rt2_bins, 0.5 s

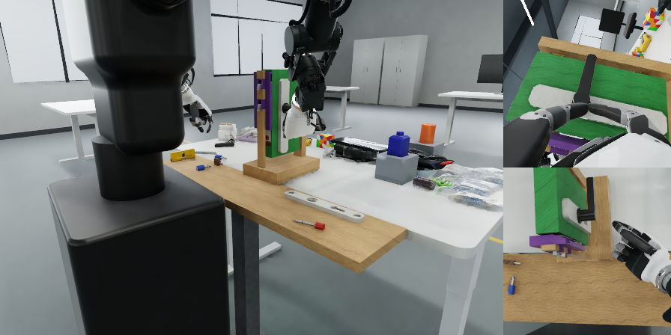R 427 -86 216, 56 82 10, 22 -3 -98, 0, tips -3 126 200, -3 147 204, -13 120 143, -34 125 145, -52 130 146. L 315 301 120, -5 -49 -87, 89 37 -26, 25, tips 11 113 206, 12 158 210, 20 120 144, 41 126 145, 59 131 145. Camera -231 -769 348, 55 78 -30, 81 -58 -1

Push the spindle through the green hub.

0 127 123 108 116 100 164 255 128 128 128 128 128 128 128 128 128 128 128 128 128 128 128 139 181 106 155 114 155 199 128 128 128 128 128 128 128 128 128 128 128 128 128 128 128
